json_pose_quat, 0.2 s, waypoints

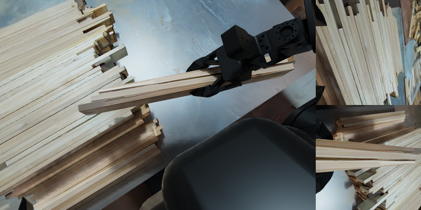R 256 -126 304, 25 65 -72, 93 -36 0, 46. L 263 425 271, 74 -35 -57, -41 -91 2, 94. Camera 161 44 787, 19 -12 -97, -54 -84 0
{"right": {"position": [0.256, -0.126, 0.304], "rotation": [0.211, -0.764, -0.527, -0.307], "gripper": 0.046}, "left": {"position": [0.263, 0.425, 0.271], "rotation": [0.106, 0.868, -0.181, 0.451], "gripper": 0.094}}

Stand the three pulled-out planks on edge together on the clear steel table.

{"right": {"position": [0.257, -0.126, 0.306], "rotation": [0.211, -0.763, -0.529, -0.305], "gripper": 0.033}}
